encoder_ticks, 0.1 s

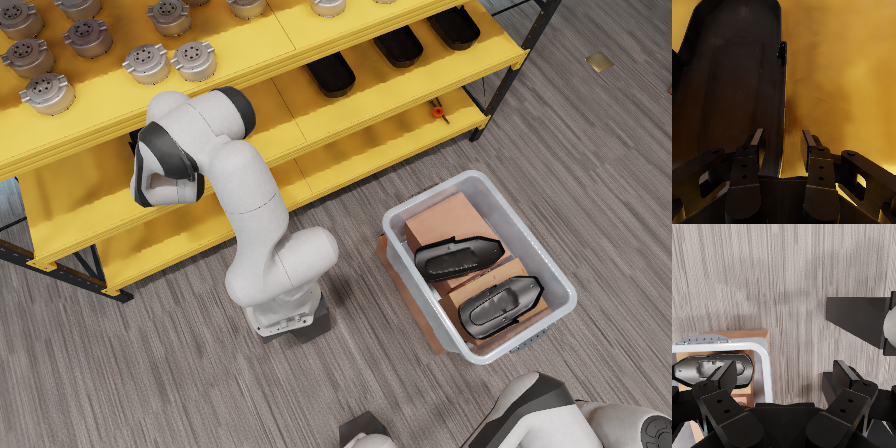R joints -1 -41 1 -153 -1 113 45, 330 -258 303, 0 -2 -100, -100 0 0, 85. L joints 91 32 22 -137 32 209 -62, -154 835 54, -11 59 -80, 99 3 -11, 33. Camera 4 -4 1167, 16 33 -93, 90 -44 0
2037,1581,2056,302,2038,3329,2557,85,3086,2417,2294,493,2412,4423,1337,33

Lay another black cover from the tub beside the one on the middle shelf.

2037,1581,2056,302,2038,3329,2557,85,3085,2418,2295,492,2411,4425,1341,33
